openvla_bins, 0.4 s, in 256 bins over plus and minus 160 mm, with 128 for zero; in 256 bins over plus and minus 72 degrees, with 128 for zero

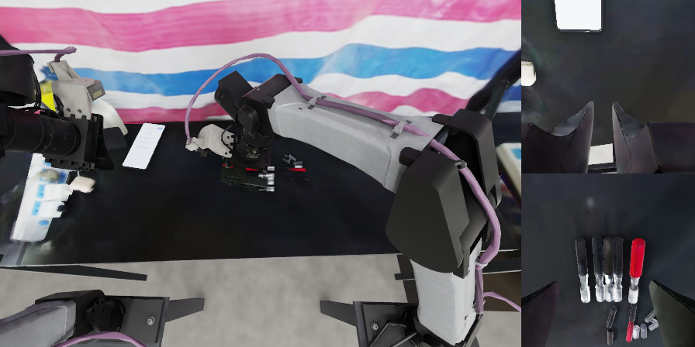R -18 -3 565, -31 44 84, 4 -88 47, 87. L -317 -22 463, 8 0 100, 99 13 -8, 18. Camera 551, -1 -46 -89

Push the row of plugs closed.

131 121 137 129 129 131 254 128 128 128 128 128 128 51
